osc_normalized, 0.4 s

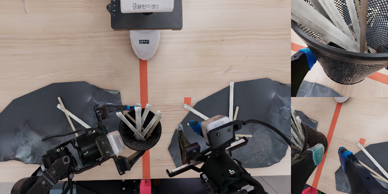R 240 -90 162, 59 39 -71, 28 -92 -28, 23. L 236 6 84, 32 -88 -35, -94 -34 0, 85. Camera 299 -10 706, 1 0 -100, -4 -100 0

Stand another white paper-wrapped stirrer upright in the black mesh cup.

[0.144, -0.456, -0.295, -0.270, 0.597, -0.206, 0.50, 0.000, 0.000, 0.000, 0.000, 0.000, 0.000, 0.05]
